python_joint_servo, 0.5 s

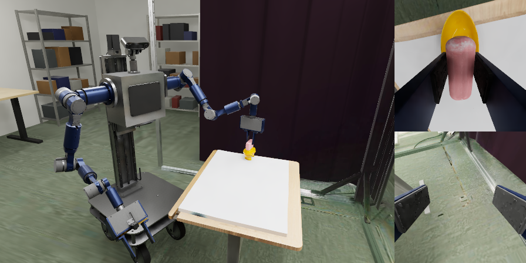R joints -103 79 102 -101 24 44 -13, 566 -384 -26, 73 1 -68, -1 -100 -3, 86. L joints -133 -90 61 -78 22 116 -68, 499 571 116, -1 0 -100, 99 16 -1, 30. Torso joints 415. Base. Camera 1247 -829 756, -62 71 -34, 75 66 0
right.servo_j([-1.800, 1.387, 1.774, -1.764, 0.414, 0.763, -0.224])
right.gripper.move(0.086)
left.servo_j([-2.319, -1.570, 1.067, -1.356, 0.377, 2.021, -1.184])
left.gripper.move(0.030)
torso.move(0.415)
base.move(0.000, 0.000, 0.000)

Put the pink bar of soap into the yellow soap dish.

left.servo_j([-2.270, -1.555, 1.033, -1.315, 0.351, 1.927, -1.199])
left.gripper.move(0.000)
